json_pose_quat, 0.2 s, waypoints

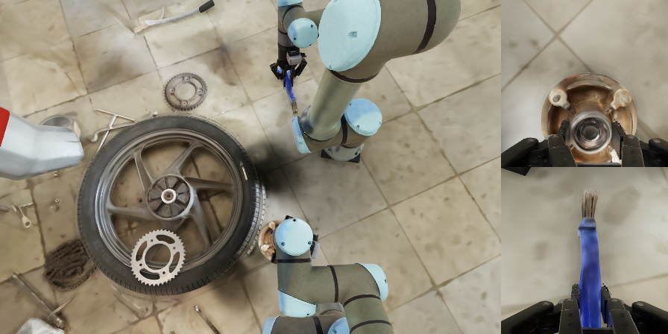R 228 -510 28, -13 32 -94, 93 36 0, 24. L 181 83 73, 0 -1 -100, 19 98 -1, 49. Camera 266 132 994, 5 -28 -96, -99 -16 0
{"right": {"position": [0.228, -0.510, 0.028], "rotation": [0.144, -0.556, -0.813, -0.096], "gripper": 0.024}, "left": {"position": [0.181, 0.083, 0.073], "rotation": [0.001, 0.094, 0.996, -0.003], "gripper": 0.049}}

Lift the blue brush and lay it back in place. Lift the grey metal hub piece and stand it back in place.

{"right": {"position": [0.228, -0.510, 0.024], "rotation": [0.146, -0.557, -0.812, -0.096], "gripper": 0.000}, "left": {"position": [0.181, 0.083, 0.071], "rotation": [0.001, 0.094, 0.996, -0.002], "gripper": 0.008}}
